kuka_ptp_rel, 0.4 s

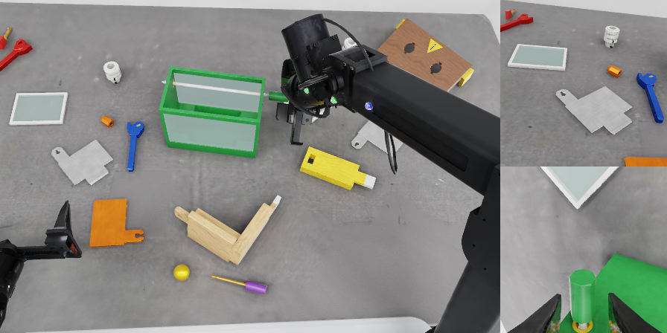R joints 26 108 86 -34 6 119, 447 -108 115, 51 16 -84, -86 14 -49, 27. L joints -1 3 4 -18 2 -7, 236 291 118, 95 -6 -30, -3 -99 11, 113. Camera 1 4 704, 46 -7 -89, -4 -100 5

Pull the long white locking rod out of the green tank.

R: PTP_REL {A1 -0.09, A2 1.70, A3 0.05, A4 1.66, A5 -0.08, A6 -0.08}
R: GRIP(26.0)
